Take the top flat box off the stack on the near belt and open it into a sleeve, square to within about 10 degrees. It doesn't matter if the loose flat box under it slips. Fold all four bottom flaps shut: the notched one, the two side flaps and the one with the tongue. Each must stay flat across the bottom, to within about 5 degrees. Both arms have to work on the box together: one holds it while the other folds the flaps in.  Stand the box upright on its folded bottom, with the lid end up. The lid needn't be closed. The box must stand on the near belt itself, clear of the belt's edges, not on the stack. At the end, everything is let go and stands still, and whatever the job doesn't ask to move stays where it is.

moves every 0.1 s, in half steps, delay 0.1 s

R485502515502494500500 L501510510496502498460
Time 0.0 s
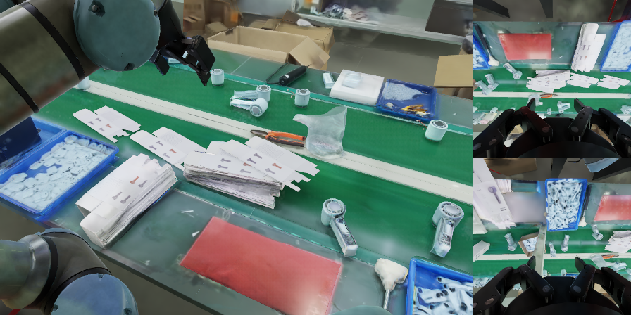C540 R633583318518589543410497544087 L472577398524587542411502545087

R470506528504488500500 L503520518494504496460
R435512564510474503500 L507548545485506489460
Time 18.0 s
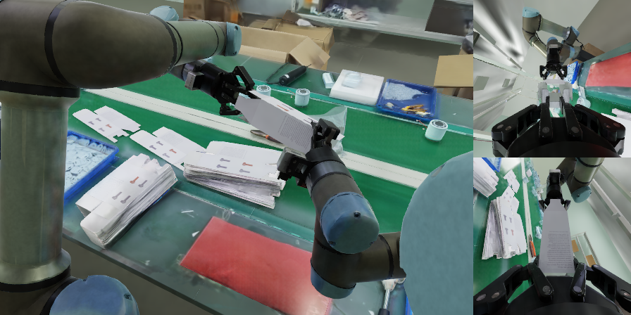C540 R535615402500521598534408519068 L511609424577515439466592481025

L506500496
hold
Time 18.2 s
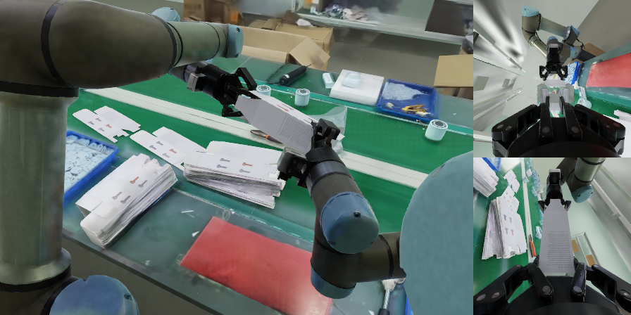C540 R535615402500521598534408519068 L512609423578516439467592481025

hold
hold
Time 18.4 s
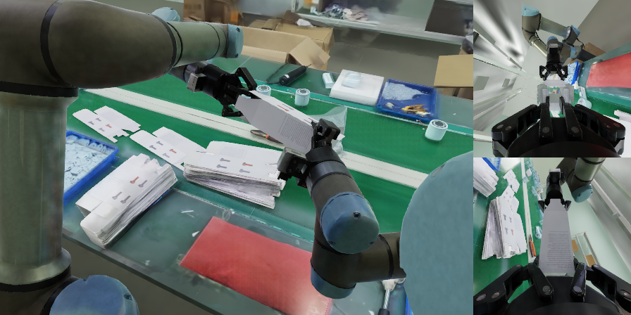C540 R536615402501521598534408519068 L512609423578515439467592481025

hold
L487498507
L475494516
L458492523500500500540
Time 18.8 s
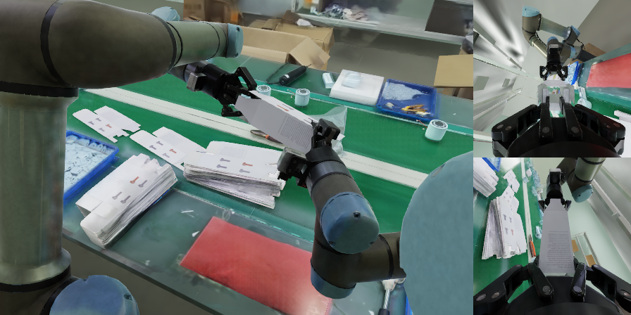C540 R535615402500521598534408519068 L511608423578515439466592481025

L454492525500500500540
L463494515500500500540
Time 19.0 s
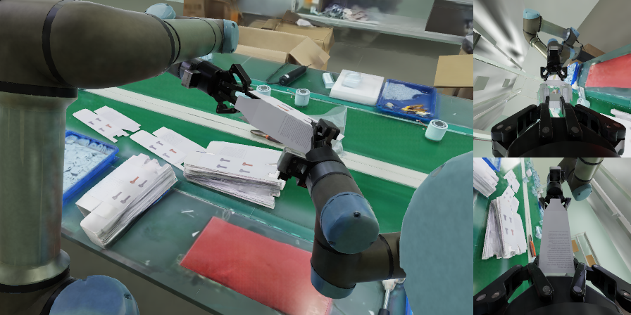C540 R535615402500521598534408519068 L507607425578515439466592481032

L475494508500500500540
L490498499500500500537
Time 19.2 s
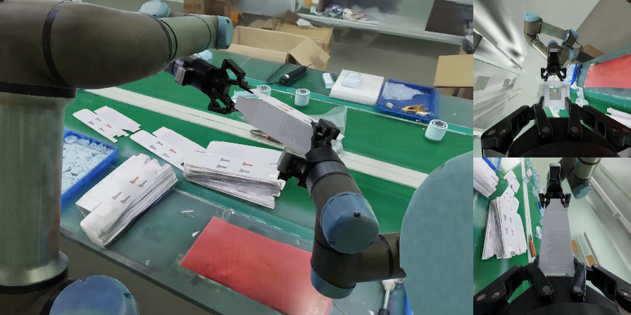C540 R535615402500521598534408519068 L504607426578515439466592481056

L496498496500500500526
L511502485502500500514
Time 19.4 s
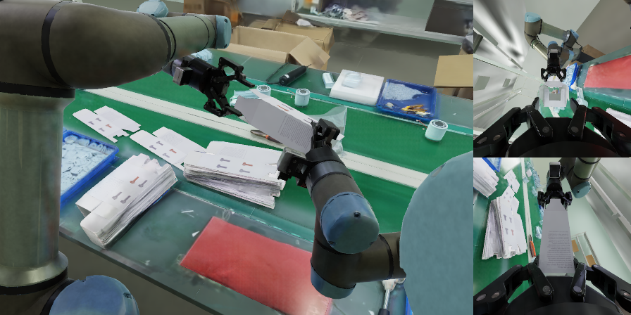C540 R535615402500521598534408519068 L503606426578515439466592480079

L524504478
L526506478500500500479
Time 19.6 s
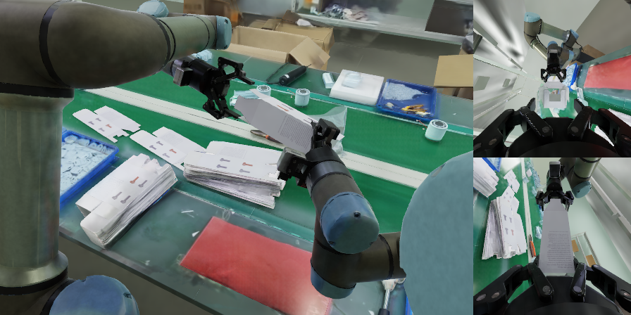C540 R535615402500521598534408519068 L504607425578516439466592481087

L519506483500500500479
L507504492500500500460
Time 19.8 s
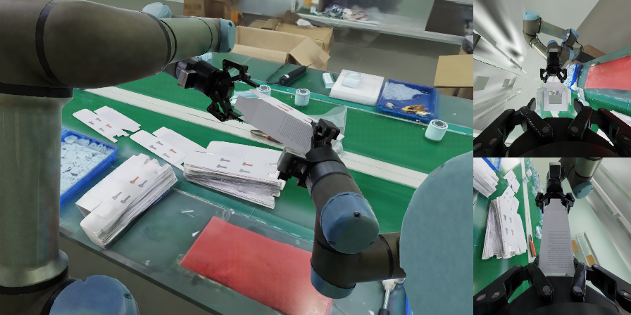C540 R535615402500521598534408519068 L507607423578516439466592481079

L500502500500500500473
L498502504500500500460
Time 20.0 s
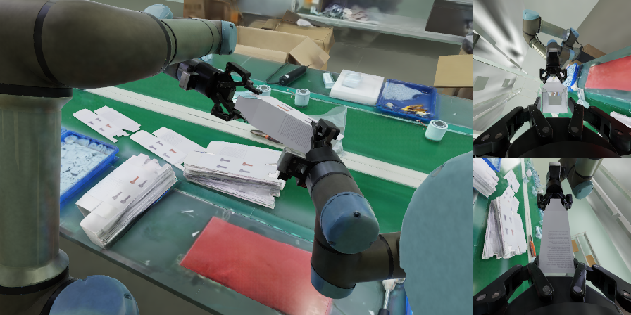C540 R535615402500521598534408519068 L507607422578516439466592481059

L500504502500500500472
L506504494500500500475
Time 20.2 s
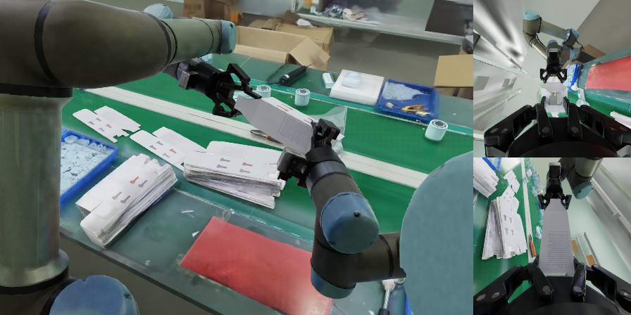C540 R535615402500521598534408519068 L507607422578516439466592481036

L511502491500500500490
L515502489500500500494
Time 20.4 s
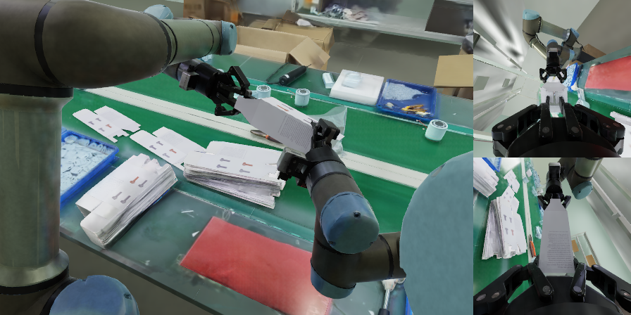C540 R535615402500521598534408519068 L508608422578516439466592480021

L515502489
L511502493
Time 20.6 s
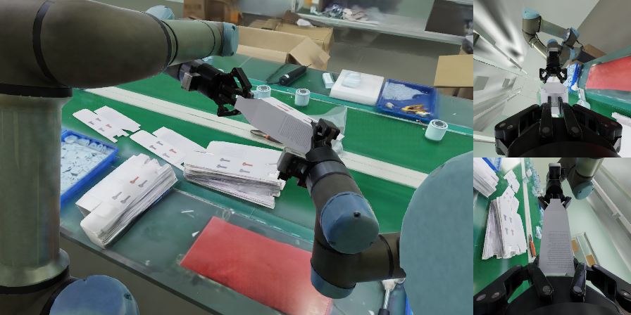C540 R535615402500521598534408519068 L509608421578516439466592480018

L504500496
hold
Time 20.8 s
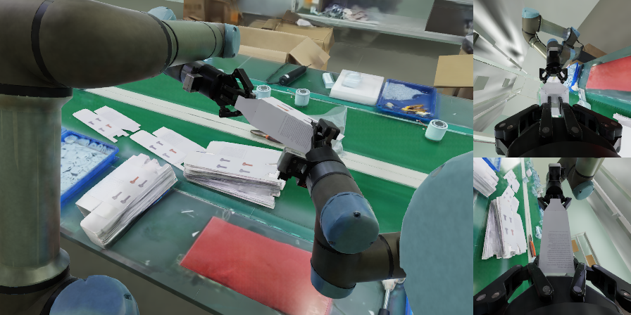C540 R535615402500521598534408519068 L510608420578516439466592480018

hold
L485496513500500500494
L468492526500500500494
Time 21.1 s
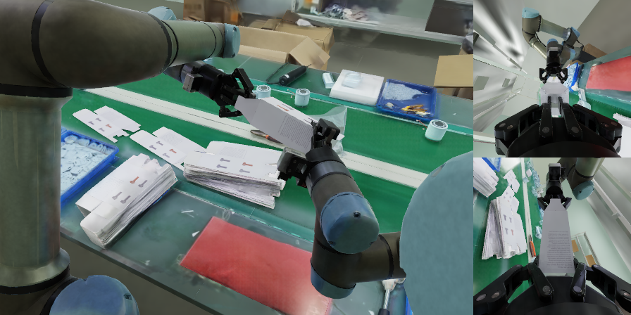C540 R535615402500521598534408519068 L510608420578516439466592480018

L435486545502500500494
L416482554
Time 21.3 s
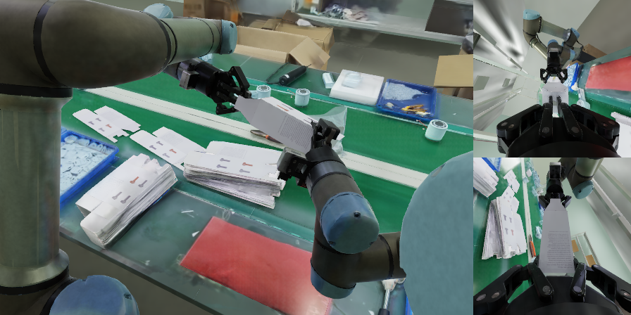C540 R535615402500521598534408519068 L506606423578516439466592480012

L413472512
L422466462
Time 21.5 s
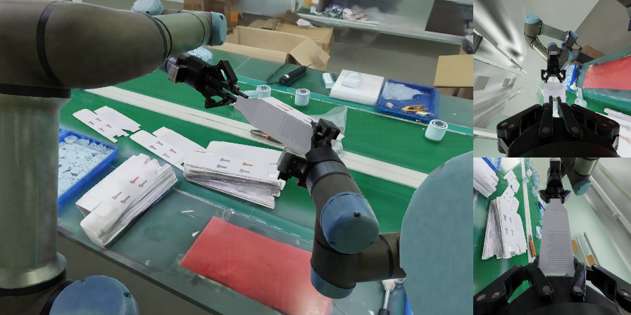C540 R535615402500521598534408519068 L498604427578516439466592481012

L475478430
L519494437
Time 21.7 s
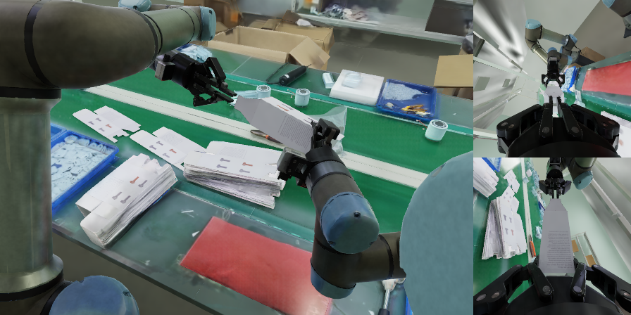C540 R535615402500521598534408519068 L492602423578516439466592481012

L554516476
L553524514
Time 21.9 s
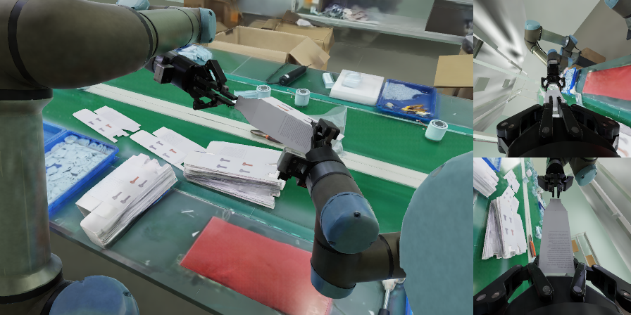C540 R535615402500521598534408519068 L495601417578516439466592481012

L556528534
L556528528
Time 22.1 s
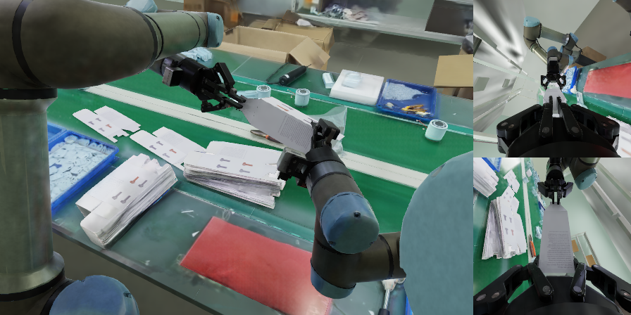C540 R535615402500521598534408519068 L500604419578516439466592481012

L549520510
L540516499
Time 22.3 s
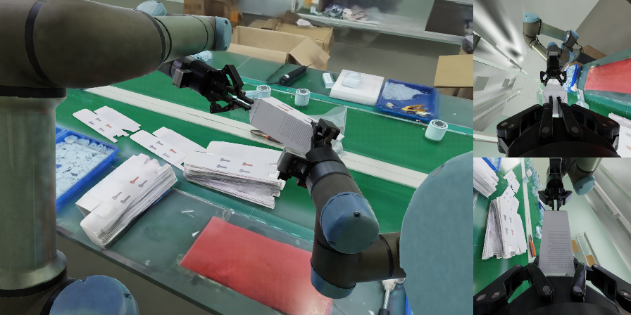C540 R535615402500521598534408519068 L505606421578516439466592481012

L527510492
L517504493
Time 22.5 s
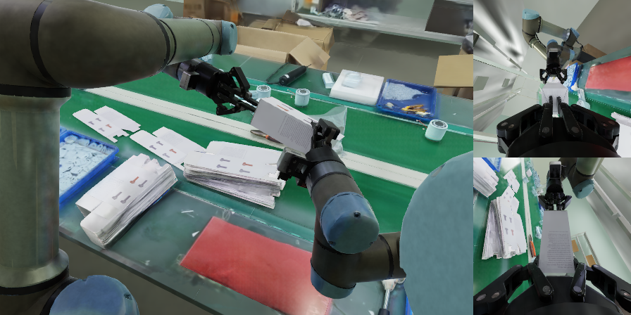C540 R535615402500521598534408519068 L508607421578516439466592481012

L506502496
hold
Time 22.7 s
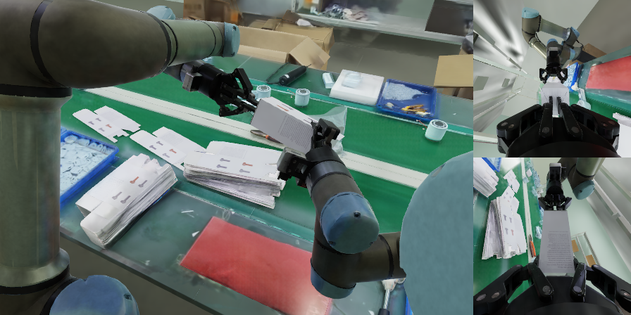C540 R535615402500521598534408519068 L510607420578516439466592481012

hold
hold
